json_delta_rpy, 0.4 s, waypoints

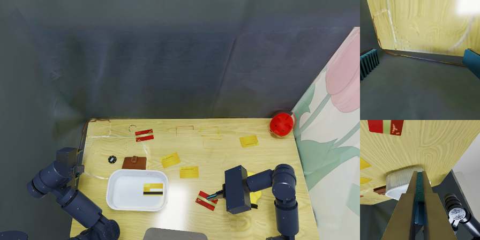R 289 -115 125, -20 71 -68, -96 -1 27, 0. L 381 437 107, 56 2 -83, -83 -1 -56, 92. Camera 65 2 1152, 48 3 -88, 10 -99 2

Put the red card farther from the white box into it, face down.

{"right": {"position": {"x": 1.5, "y": -27.0, "z": -83.4}, "rotation": {"roll": 1.1, "pitch": -15.5, "yaw": -21.8}, "grip": 0.76}, "left": {"rotation": {"roll": 0.0, "pitch": -0.1, "yaw": 0.0}}}
